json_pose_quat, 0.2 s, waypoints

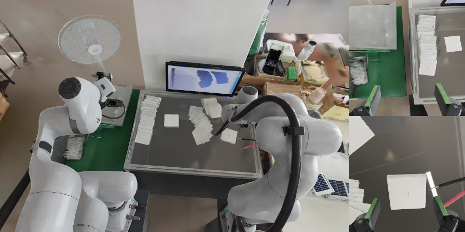R 488 -285 81, 2 -2 -100, -26 -96 2, 90. L 349 368 382, 48 1 -88, 1 -100 0, 91. Camera -182 33 1145, 55 3 -83, 10 -99 3
{"right": {"position": [0.488, -0.285, 0.081], "rotation": [0.010, 0.991, -0.133, 0.010], "gripper": 0.090}, "left": {"position": [0.349, 0.368, 0.382], "rotation": [0.001, -0.969, -0.007, -0.247], "gripper": 0.091}}

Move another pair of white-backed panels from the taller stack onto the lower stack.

{"right": {"position": [0.481, -0.284, 0.086], "rotation": [0.002, 0.992, -0.128, 0.001], "gripper": 0.091}}
